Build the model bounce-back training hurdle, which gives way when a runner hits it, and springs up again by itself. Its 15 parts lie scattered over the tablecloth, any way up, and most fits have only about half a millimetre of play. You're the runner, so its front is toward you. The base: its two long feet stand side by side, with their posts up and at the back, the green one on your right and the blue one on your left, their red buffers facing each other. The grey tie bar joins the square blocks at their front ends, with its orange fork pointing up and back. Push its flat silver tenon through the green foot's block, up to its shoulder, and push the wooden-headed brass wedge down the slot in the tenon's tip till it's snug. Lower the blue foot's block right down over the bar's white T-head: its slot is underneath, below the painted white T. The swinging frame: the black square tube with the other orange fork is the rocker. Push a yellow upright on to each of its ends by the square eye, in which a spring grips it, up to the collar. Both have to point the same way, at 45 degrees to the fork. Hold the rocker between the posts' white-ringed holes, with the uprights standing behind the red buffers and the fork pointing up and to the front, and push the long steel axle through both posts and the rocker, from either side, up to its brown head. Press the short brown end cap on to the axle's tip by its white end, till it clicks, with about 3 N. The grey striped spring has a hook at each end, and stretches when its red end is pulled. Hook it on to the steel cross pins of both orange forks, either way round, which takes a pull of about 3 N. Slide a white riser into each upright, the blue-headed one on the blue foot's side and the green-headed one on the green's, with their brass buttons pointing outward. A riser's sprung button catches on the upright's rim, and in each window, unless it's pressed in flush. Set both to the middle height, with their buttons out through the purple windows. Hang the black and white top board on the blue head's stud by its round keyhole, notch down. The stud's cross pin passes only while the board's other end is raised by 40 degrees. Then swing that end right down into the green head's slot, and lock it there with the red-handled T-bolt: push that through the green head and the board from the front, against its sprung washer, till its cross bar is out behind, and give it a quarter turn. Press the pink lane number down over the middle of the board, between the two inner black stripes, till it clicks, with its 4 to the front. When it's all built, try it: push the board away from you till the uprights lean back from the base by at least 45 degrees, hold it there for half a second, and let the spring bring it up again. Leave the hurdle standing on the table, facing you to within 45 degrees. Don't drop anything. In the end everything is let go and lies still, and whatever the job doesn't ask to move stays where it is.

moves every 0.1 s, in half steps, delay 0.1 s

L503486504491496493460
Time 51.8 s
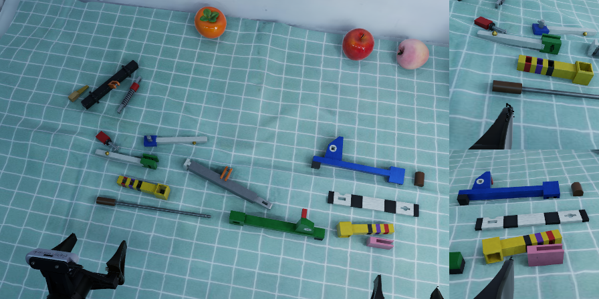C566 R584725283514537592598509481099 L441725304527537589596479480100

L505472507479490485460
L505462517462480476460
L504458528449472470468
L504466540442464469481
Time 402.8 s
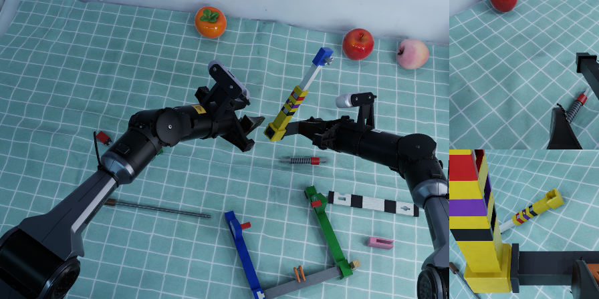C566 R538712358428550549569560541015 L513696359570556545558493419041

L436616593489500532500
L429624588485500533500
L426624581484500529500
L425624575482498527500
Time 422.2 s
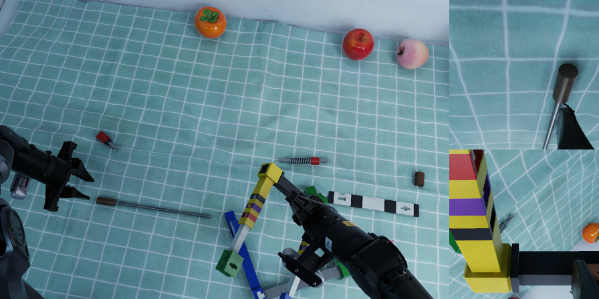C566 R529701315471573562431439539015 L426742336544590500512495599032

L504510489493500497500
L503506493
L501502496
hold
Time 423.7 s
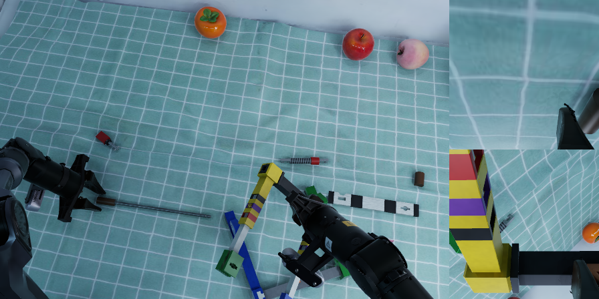C566 R529701315471573562431439539015 L431752332545589495511500599032

L511512508
L508506509
L506502509
L505502507
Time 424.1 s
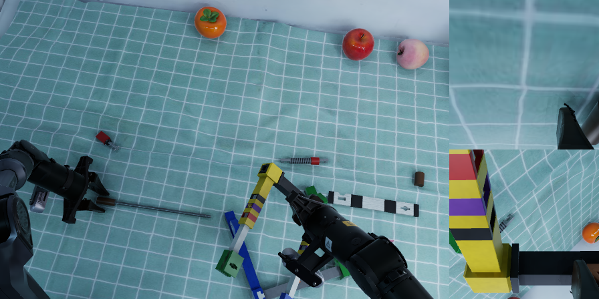C566 R529701315471573562431439539015 L432754333545589496511499599032

L505502507
L505502507
L503502508504502501467
L503500504502500500467
L500500502500500500483
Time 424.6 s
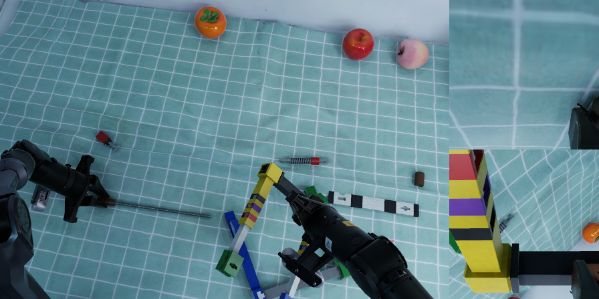C566 R529701315471573562431439539015 L432754333545589497512498599016

L500500500500500500485
L500500500500500500485
L500500500500500500485
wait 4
R474496492495500517490 L500486500
R451494486489500534490 L500472498
R424482482485504557490 L503454481496492499490
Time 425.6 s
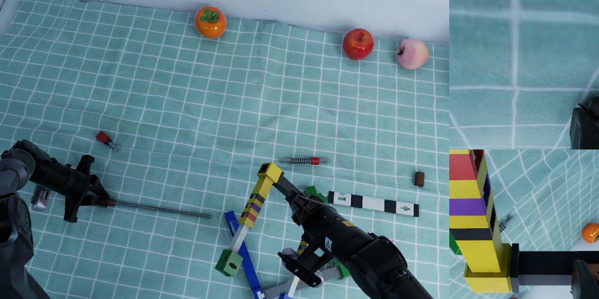C566 R528701315469572562433437540015 L433754333545589497512497599016

R407470479482508574490 L504436465491488497490
R418462491479520580490 L513434431481476497490
R434458503478528578490 L520440399471468495490
R458464517476540575490 L528450376465458494490
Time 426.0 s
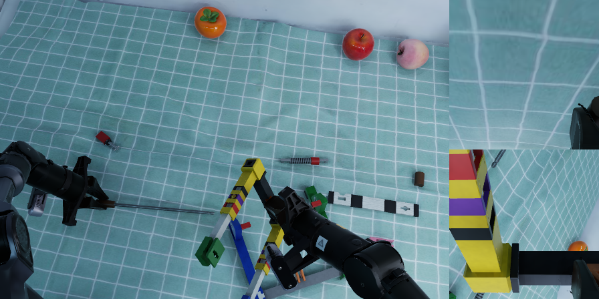C566 R516696313448562559465421551015 L434746327546589497504502600016

R474472527473548571490 L533458367460454492490
R487484532468550568490 L536472375463456494490
R491494534465550569490 L538484382465458494490
R490520526461544559490 L533502414473468496490
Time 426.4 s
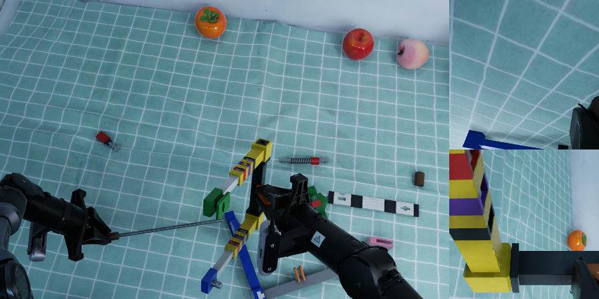C566 R513691318443548567511424564015 L440740307550586491480522596016

R488542514456538552490 L529516443479478497490
R507570531451554561490 L520520474489488498490
R525588553449574571490 L513522492496492499490
R532592547451574563490 L508512499
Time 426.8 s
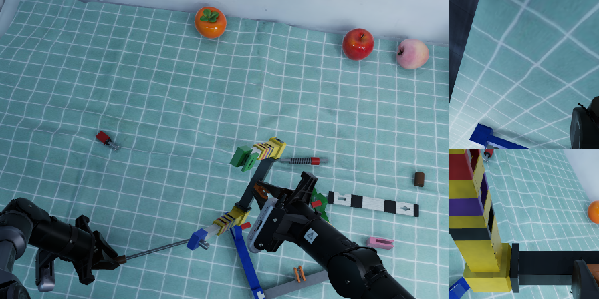C566 R514698323447547571550450571015 L444743297552584488470532590016

R529590530455562548490 L506506499
R534592511460556539490 L504500499
R541596503461558537490 L504498497
R544594499468552527490 L504498497
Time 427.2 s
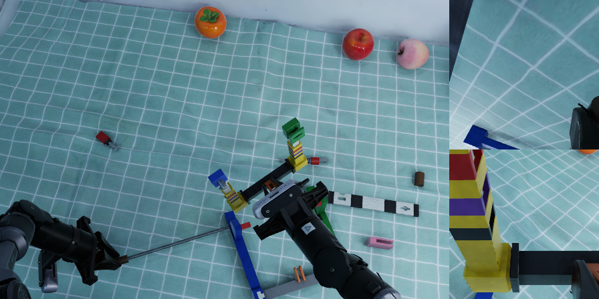C566 R522713328462552576585486551015 L444744297552584489468532589016

R544590497475546520490 L504498497
R523570494488526512490 L504498497
R505552493497510509490
R487532496503496504490
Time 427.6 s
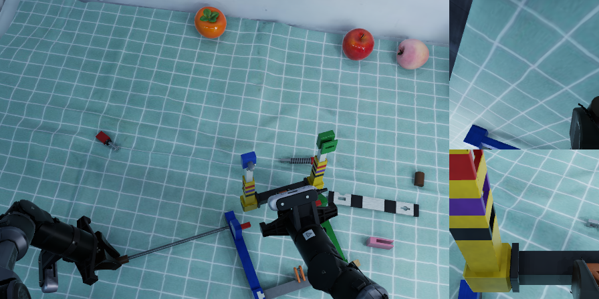C566 R530727327476559577596502529015 L444744297553584489468532589016

R479520497505492503490
R483512497504492499490
R489508498502494498490
R491506497
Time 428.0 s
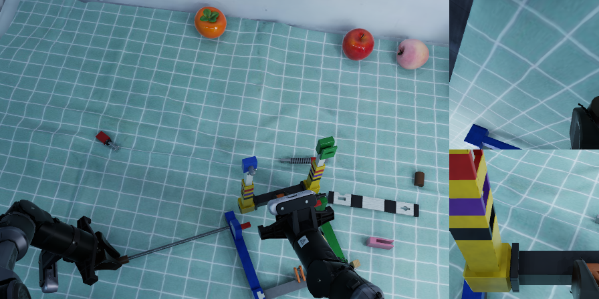C566 R528730327473556578595505529015 L445744297553584488468532589016

R493506497
R493506497
R493506497
R494504499
R496502499
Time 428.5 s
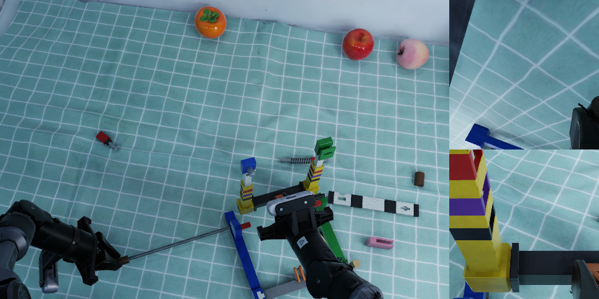C566 R528730327473557578595505530015 L445744297553584488469532589016

R498500500
hold
hold
hold
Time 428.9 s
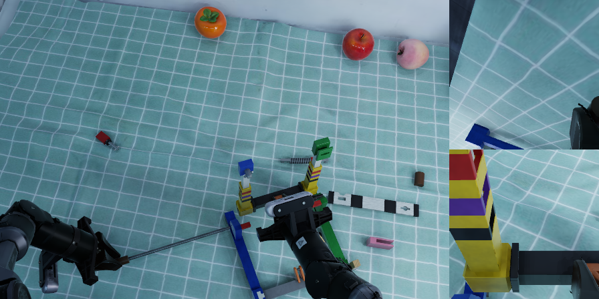C566 R528730327472557577595504531015 L445744297553584488469533589016

R498502498
R497506496
R498506498
R500506498
R501510494
R503514491498500502490
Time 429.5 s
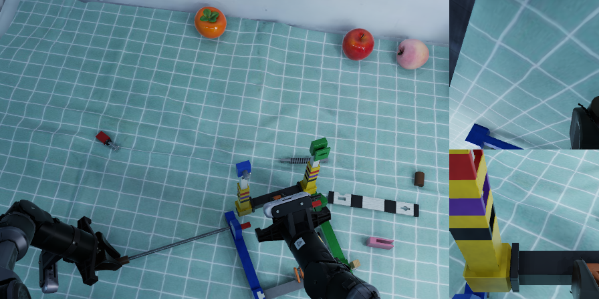C566 R527731327472557578595502532015 L445744297553584488469533589016

R503514491
R505516491
R505516491
R505514493
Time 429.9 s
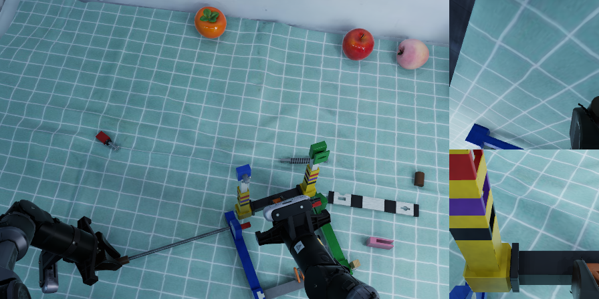C566 R527733326472557577594503533015 L445744297553584488469533589016

R505514493
R505516491
R503514491
R503514491
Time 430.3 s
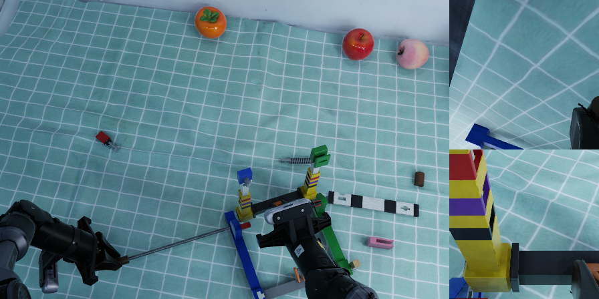C566 R528735325472557577595503533015 L445744297553584488469533589016

R503514491
R505514491
R505514491
R504516489
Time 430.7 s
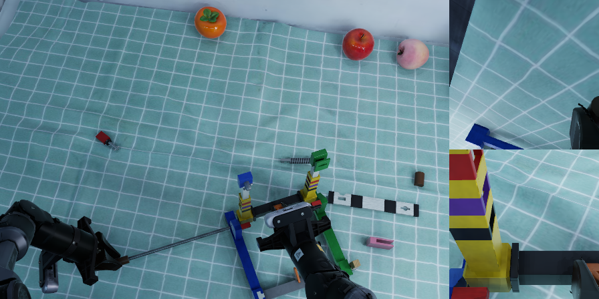C566 R528736324472557577595503533015 L445744297553584488469533589016

R503514491
R505514491
R505516491
R505514491
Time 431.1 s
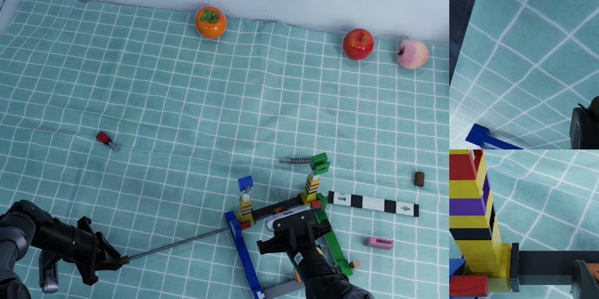C566 R528738323472557577595502533015 L445744297553584488469533589016

R503510493
R503504495
R504502497
R504504497
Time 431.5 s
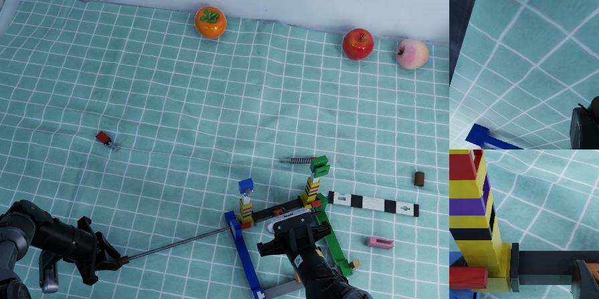C566 R528739322472557577595502533015 L445744297553584488469533589016

R504504497
R504502497
hold
hold
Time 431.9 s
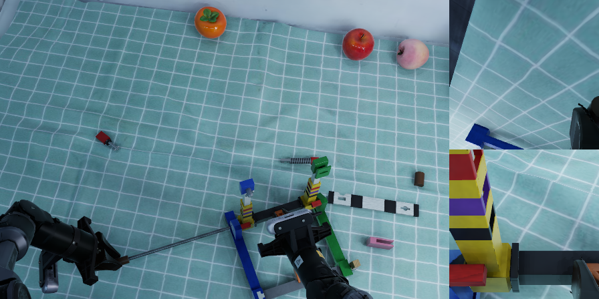C566 R529740322472557577595503532015 L445744297553584488469533589016

hold
hold
hold
R500498502
R502498502
R500498500
hold
hold
R500500500
R502500500500500502490
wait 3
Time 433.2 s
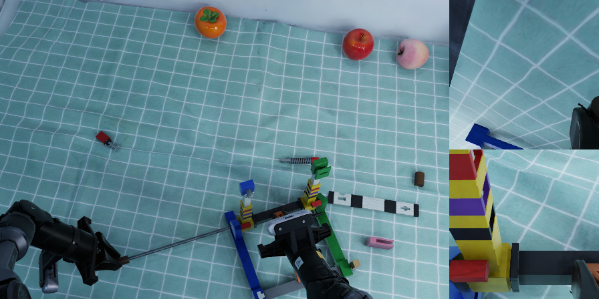C566 R528740321471557577594504533015 L445744297553584488469533589016

R503498504
R502498502
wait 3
L503500504
L507502507
L507502507
L503500508
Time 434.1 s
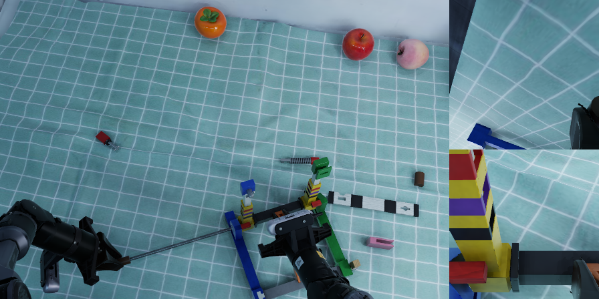C566 R529740322471557577595504532015 L446744297553584487470533589016

L499500508
L497502509
L497502509
L497502509
L497500509
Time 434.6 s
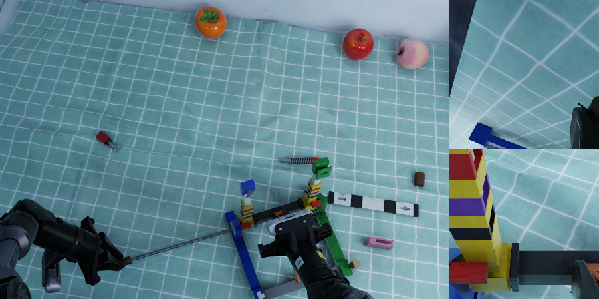C566 R529740322471557577595504532015 L446744297554583487470533589016

L497500507
L497500507
L499500504
hold
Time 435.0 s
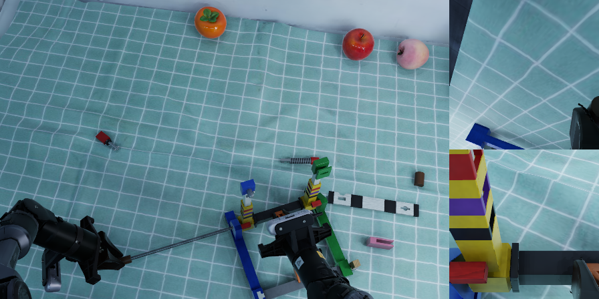C566 R529740322471557577595504532015 L446745297553584487469533589016

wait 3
L503498504
L505498505
L505498503
L504498501
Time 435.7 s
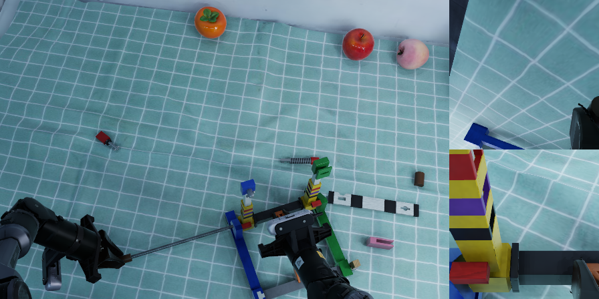C566 R529740322471557577595504532015 L446744298553584488469533589016

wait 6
L498498498
L493498495
L493498495
L495498495
